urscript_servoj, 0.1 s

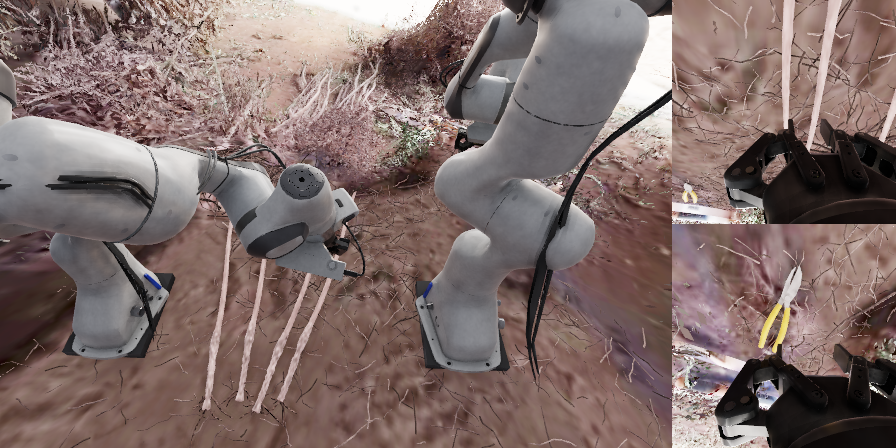R joints -46 -2 32 -155 2 162 -3, 427 -502 112, 14 -4 -99, 25 97 0, 72. L joints 21 -37 -113 -144 -42 156 -45, 110 -73 72, 31 -5 -95, 24 97 3, 41. Camera -406 -126 773, 65 3 -76, 3 -100 0
servoj([-0.8097, -0.0386, 0.5524, -2.7130, 0.0306, 2.8303, -0.0478]) # right
rq_move(45) # right
servoj([0.3650, -0.6524, -1.9739, -2.5144, -0.7391, 2.7227, -0.7848]) # left
rq_move(136) # left

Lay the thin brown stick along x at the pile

rq_move(46) # right
servoj([0.3840, -0.7023, -2.0295, -2.4702, -0.7694, 2.7568, -0.8319]) # left
rq_move(138) # left
